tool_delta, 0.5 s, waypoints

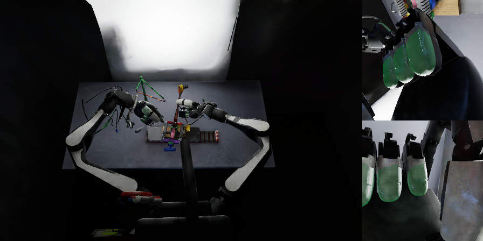R 6 1066 670, -69 -14 71, -7 -97 -25, 11, tips 31 84 66, 35 49 73, 15 70 -3, 30 67 -19, 44 66 -31. L -83 960 493, 77 -5 -63, 35 86 36, 40, tips 6 -107 87, 6 -42 90, 16 -80 19, 36 -79 13, 54 -79 7. Camera 1203, 2 89 46, 100 -2 0

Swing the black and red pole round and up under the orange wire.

R500500500500500500489t500500500i500500500 L456666471482447467497t500499500i500501500r500500500
